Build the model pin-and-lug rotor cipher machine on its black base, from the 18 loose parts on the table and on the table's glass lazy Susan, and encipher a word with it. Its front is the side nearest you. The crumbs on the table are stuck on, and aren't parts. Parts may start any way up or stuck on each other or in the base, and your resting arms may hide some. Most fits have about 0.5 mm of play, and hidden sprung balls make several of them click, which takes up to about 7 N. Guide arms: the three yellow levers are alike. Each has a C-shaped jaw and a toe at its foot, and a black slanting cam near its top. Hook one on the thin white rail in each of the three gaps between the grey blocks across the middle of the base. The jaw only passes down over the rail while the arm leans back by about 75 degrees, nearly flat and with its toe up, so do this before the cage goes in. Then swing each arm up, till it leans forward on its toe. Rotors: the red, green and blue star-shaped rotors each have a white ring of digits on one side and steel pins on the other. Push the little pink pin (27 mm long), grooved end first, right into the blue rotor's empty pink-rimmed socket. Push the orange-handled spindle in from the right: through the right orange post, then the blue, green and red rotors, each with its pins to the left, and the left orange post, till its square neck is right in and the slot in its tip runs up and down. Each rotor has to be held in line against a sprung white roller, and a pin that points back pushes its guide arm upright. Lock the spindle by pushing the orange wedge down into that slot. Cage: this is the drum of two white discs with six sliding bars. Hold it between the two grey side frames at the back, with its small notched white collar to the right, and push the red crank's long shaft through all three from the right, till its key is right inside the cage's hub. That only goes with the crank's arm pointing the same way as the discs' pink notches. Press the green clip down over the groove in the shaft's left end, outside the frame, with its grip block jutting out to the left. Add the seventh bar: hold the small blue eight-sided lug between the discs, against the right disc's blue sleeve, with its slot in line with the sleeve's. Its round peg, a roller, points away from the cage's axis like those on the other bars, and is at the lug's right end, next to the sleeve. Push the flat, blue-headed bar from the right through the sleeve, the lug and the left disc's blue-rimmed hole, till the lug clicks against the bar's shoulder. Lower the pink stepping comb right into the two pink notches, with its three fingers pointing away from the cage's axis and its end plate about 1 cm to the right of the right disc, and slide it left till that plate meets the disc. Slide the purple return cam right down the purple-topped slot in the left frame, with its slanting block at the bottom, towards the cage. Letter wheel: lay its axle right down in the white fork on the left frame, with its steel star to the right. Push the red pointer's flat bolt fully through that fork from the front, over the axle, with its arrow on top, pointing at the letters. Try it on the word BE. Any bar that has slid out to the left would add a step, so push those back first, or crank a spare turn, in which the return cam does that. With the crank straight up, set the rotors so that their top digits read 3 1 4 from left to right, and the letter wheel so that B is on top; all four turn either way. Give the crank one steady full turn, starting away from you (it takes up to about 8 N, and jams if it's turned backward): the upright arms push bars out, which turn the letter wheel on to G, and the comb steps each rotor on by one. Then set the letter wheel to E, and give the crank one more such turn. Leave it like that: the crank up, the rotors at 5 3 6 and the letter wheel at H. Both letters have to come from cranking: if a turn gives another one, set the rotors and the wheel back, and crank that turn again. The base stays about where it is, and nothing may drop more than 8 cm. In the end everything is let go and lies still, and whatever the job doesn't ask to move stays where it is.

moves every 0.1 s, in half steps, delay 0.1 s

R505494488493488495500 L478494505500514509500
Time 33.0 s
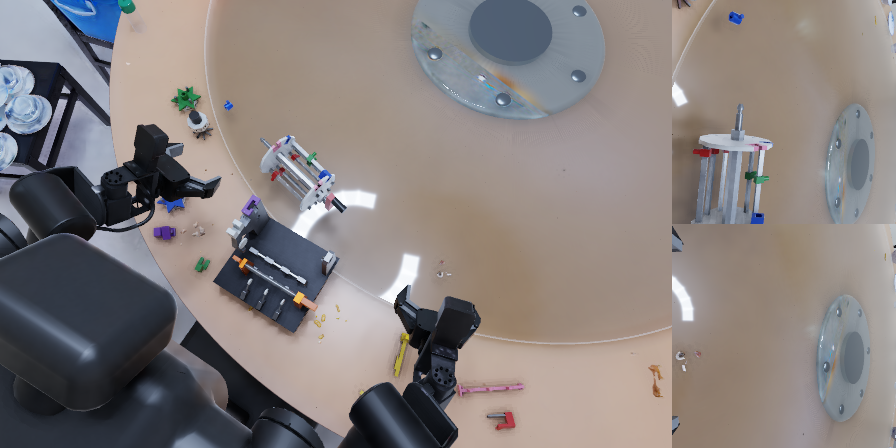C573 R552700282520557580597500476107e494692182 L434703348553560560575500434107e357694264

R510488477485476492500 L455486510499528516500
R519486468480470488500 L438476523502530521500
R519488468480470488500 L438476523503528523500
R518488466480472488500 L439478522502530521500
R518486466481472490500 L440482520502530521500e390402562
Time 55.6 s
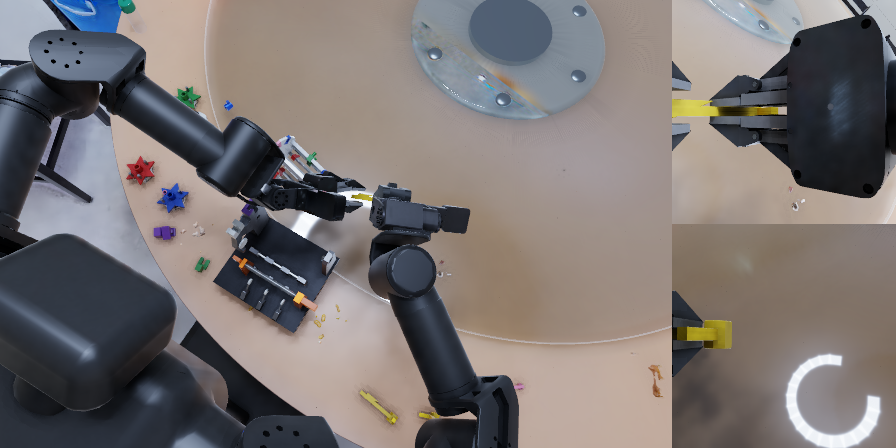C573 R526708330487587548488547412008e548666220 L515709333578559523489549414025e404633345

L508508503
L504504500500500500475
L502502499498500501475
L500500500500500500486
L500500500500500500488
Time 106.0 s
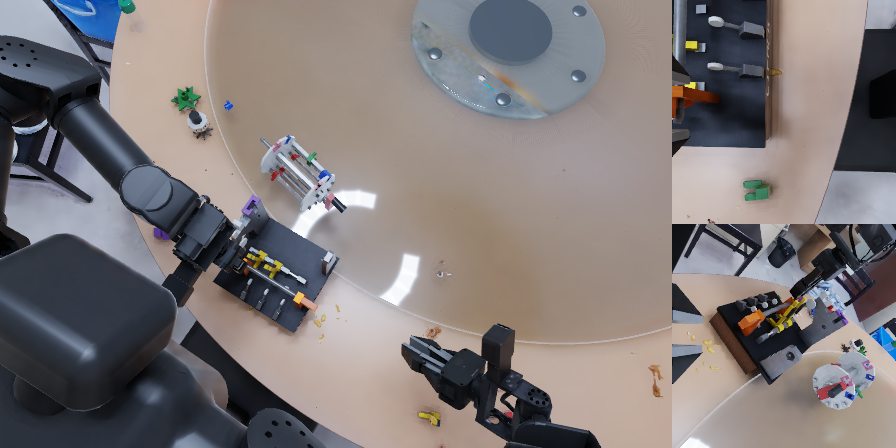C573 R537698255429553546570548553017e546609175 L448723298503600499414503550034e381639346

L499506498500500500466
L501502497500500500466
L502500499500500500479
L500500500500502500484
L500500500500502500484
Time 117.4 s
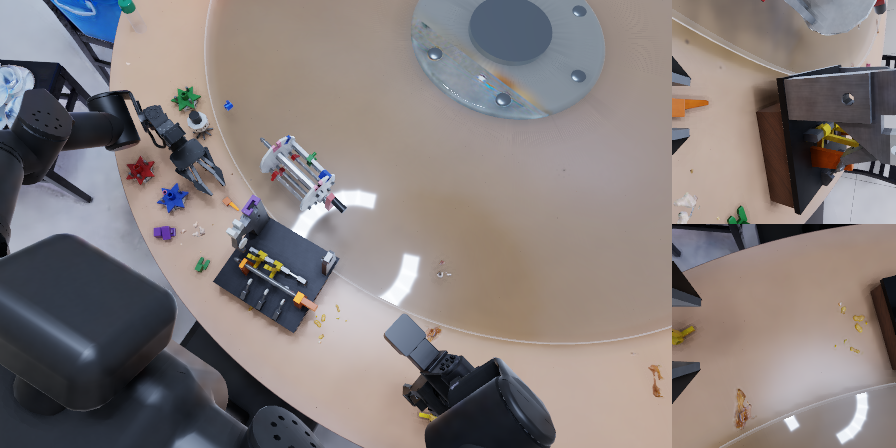C573 R542704239492600498569507572043e543592180 L428744349561550438429499430032e368665333

R493522479486482469500
R492524480484482470500
R490526480485482472500
R488528481485482472500
R488530477485484472500
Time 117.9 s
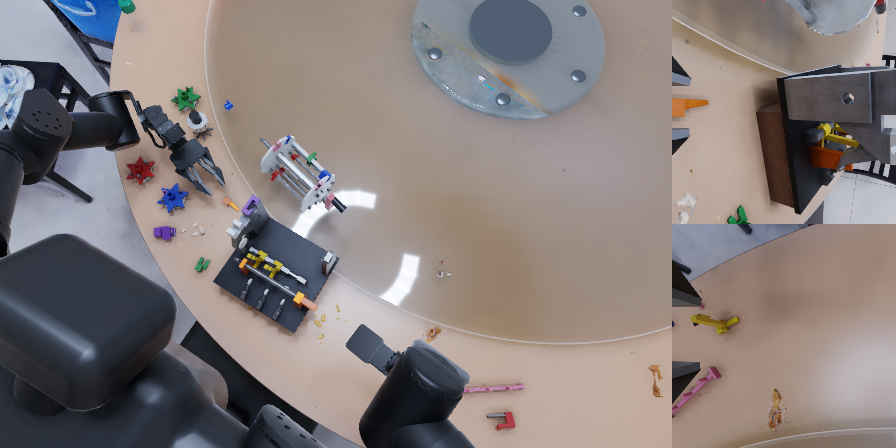C573 R544709235525596486558496582043e551602190 L428744349561550438429499430032e368666333

R484534473486482482500
R485526476489490483500e528512610
R488526477486490478500e522502687
R496518493489488465500e505494749
R487522496485482458500e478504804
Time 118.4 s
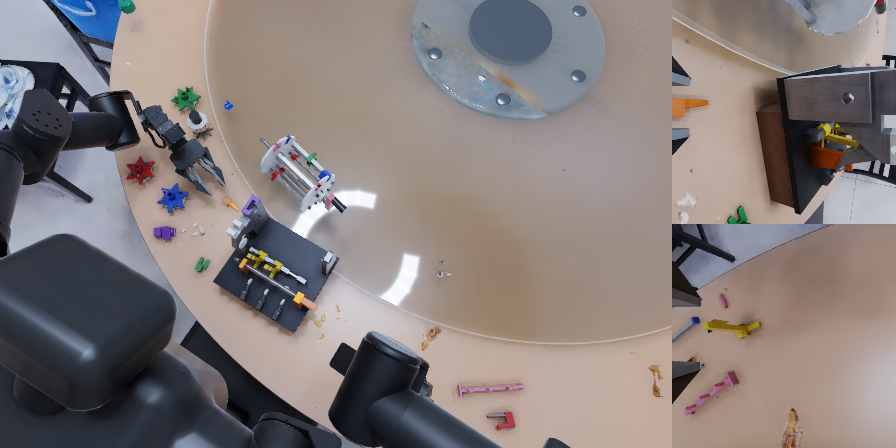C573 R545715228539590481550497587043e557612210 L428744349561550438429499430032e368666333

R477526499481478451500e448530838
R481530503481476442500e415572841
R485534506482474435500e385612825
R492538506480470431500e360644791
R499540503480466431500e349662734
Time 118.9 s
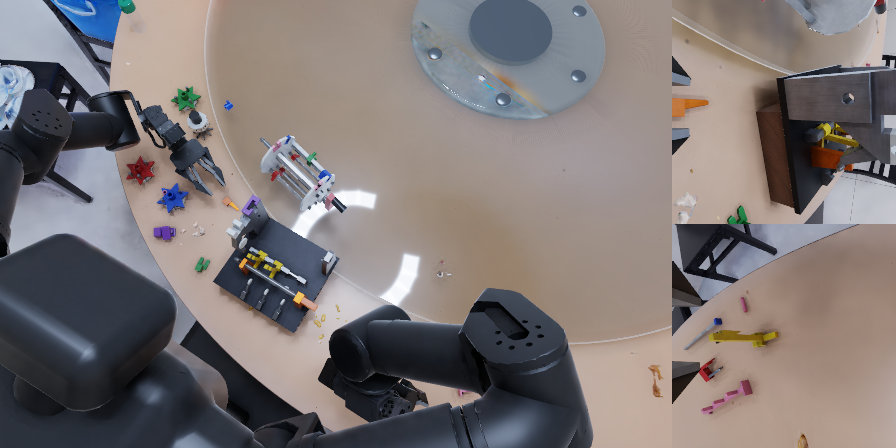C573 R544720224561575476540497592043e548617249 L428744349561550438429499430032e368666333

R504542498480466440500e356660658
R503538487481476463500
R505522488488488481500
R506516495494492489500
R508514494497494490500
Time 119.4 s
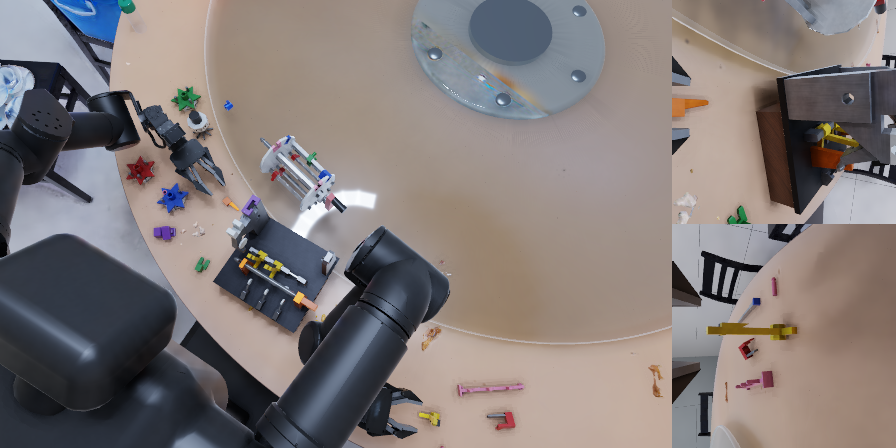C573 R545728223586547482521498598043e526643276 L428744349561550438429499430032e368666333

R506514495497496490500
R504510495496496493500
R505510497497496495500
R504510495496496493500
R505510497496496493500
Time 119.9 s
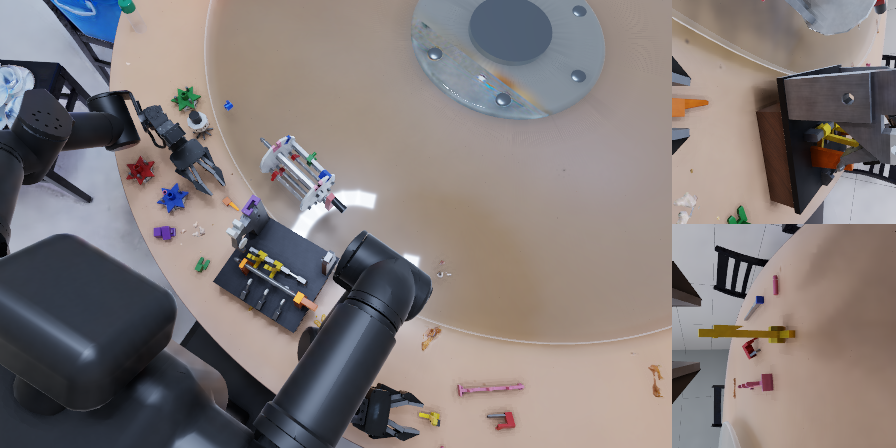C573 R547730221590541483519499598043e522649276 L428744349561550438429499430032e368666333

R504508498497496495500
hold
hold
hold
hold
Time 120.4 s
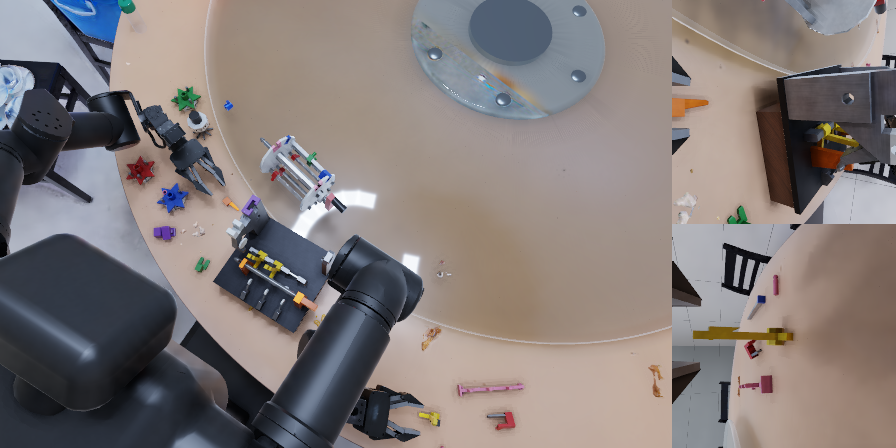C573 R547731221590540484518500598043e521651276 L428744349561550438429499430032e368666333

R521506496
R537512492
R540512486
R531510491
R517506493
R513504495
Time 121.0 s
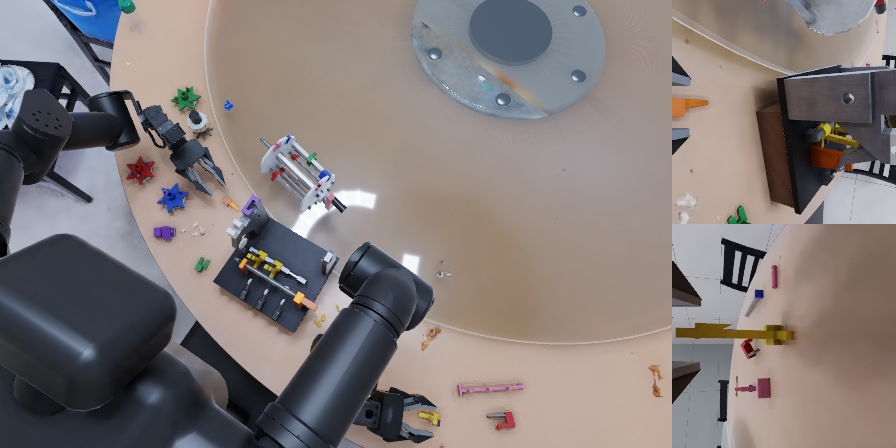C573 R555734220591540485517500599043e525652273 L428744349561550438429499430032e368666333

R515506494
R515506494
R512506494
R511504494
R511504494
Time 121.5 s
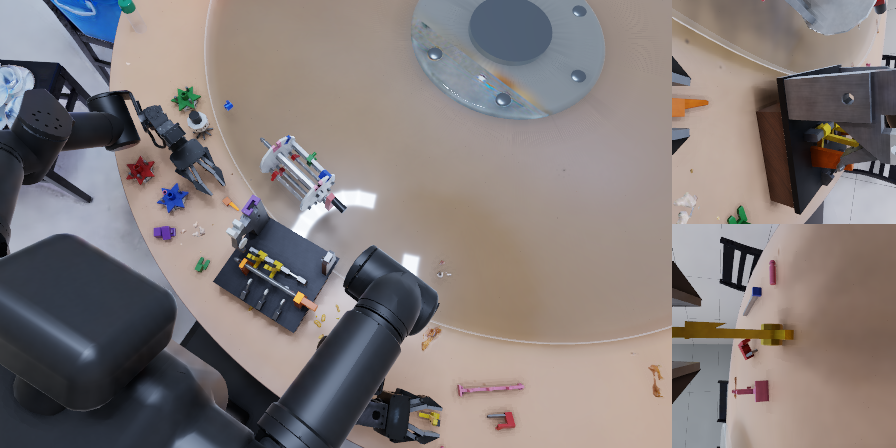C573 R558735219591540485517500599043e526652272 L428744349561550438429499430032e368666333

R509504495
R509504495
R507504496
R504502498500500500460
R501500497500500500460
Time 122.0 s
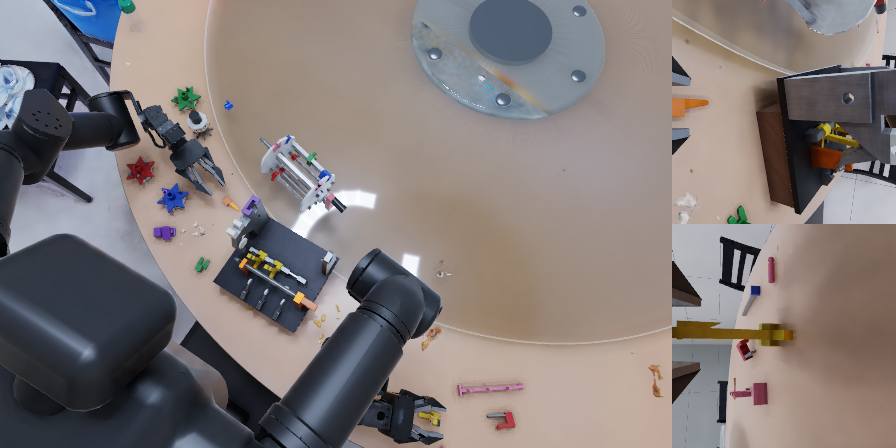C573 R559736219591539485517500599032e527653271 L428744349561550438429499430032e368666333

R501500497500500500468
R499500498500500500487
R499500498500500500487
R499500498500500500487
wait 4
R500492500
R500484500
R503460501
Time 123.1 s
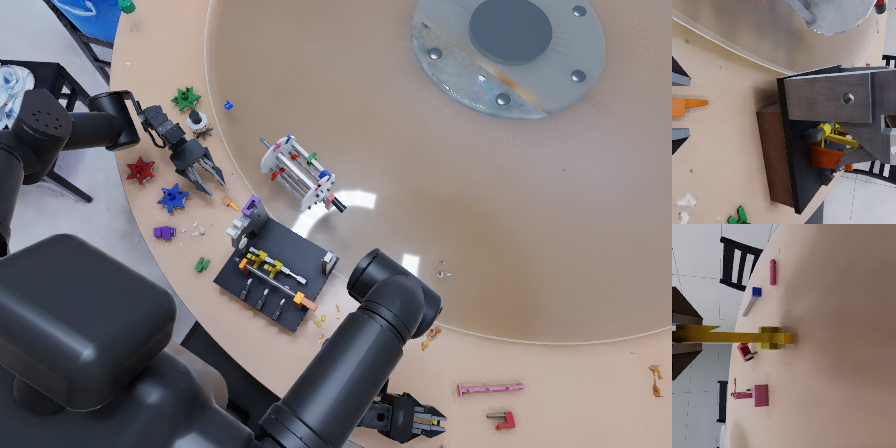C573 R559734218591539485517500599013e527651271 L428744349561550438429499430032e368666333

R503442501
R503460501
R502486504
hold
hold
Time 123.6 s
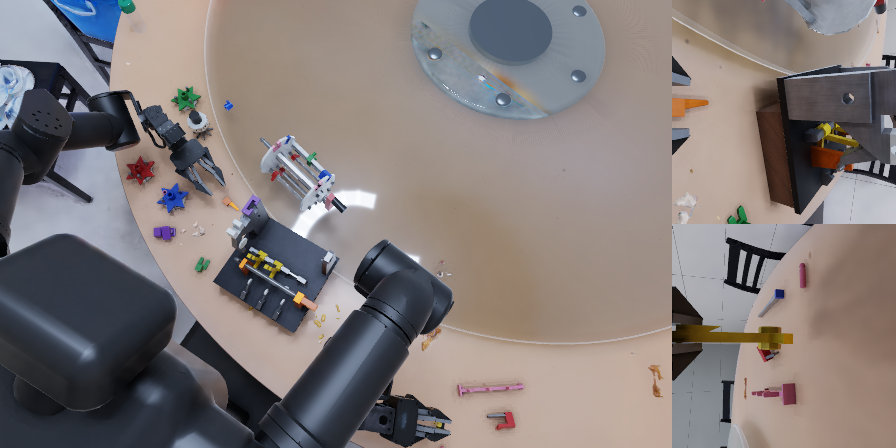C573 R560727219591539485517500599013e529642273 L428744349561550438429499430032e368666333

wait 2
R488466515496494509490
R477432530490486519490
R468426546489480526490
R463432551488480529490
R458440558488480529490
R454446564491480530490
